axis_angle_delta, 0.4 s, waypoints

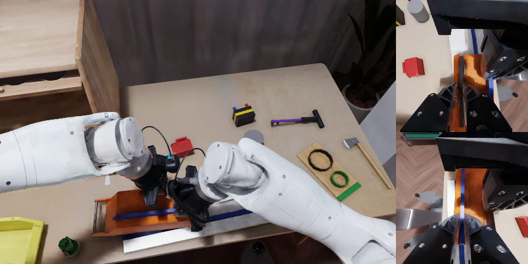R 326 3 113, 0 49 -87, 100 -2 -1, 8. L 383 31 113, -2 -31 -95, -100 4 0, 8. Camera 88 -12 817, 54 -8 -84, -14 -99 0

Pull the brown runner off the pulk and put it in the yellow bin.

right rotation: 0.07 0.14 0.99 0.1; gripper: 0.0
left position: 0.0 0.2 0.9; rotation: 1.00 0.05 -0.06 0.1; gripper: 0.0
